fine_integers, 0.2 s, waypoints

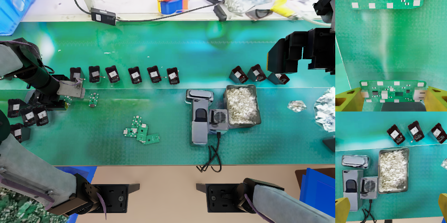R 274 -275 306, 47 -1 -89, -2 -100 0, 94. L 343 388 34, 8 4 -100, -100 -2 -8, 60. Camera 57 -3 561, 40 0 -92, 0 -100 0
27401,-27455,30568,30439,-244,7516,9440,34274,38803,3406,-21836,21423,-383,5988

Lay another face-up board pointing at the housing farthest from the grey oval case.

27397,-27453,30574,30439,-243,7516,9440,33739,38076,2322,-21913,22016,-399,5349
